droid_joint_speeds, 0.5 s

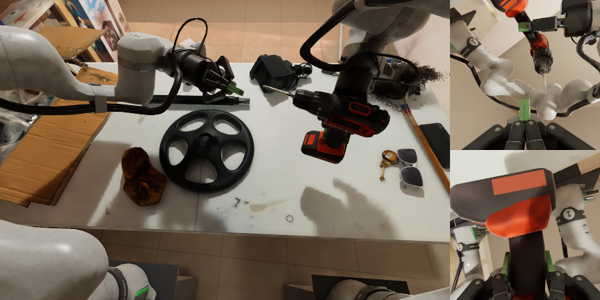R joints 1 23 -1 -105 15 71 28, 385 -238 215, -81 24 -53, -39 -90 19, 47. L joints -130 -59 114 -107 -33 99 -21, 470 13 283, -54 -84 3, 68 -42 60, 0. Camera 73 3 699, 48 7 -88, 6 -100 -4

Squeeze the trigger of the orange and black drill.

[-0.01, 0.35, 0.03, 0.20, -0.20, -0.02, -0.31, 0.93, 0.01, 0.00, 0.01, 0.04, 0.01, -0.05, -0.02, 1.00]
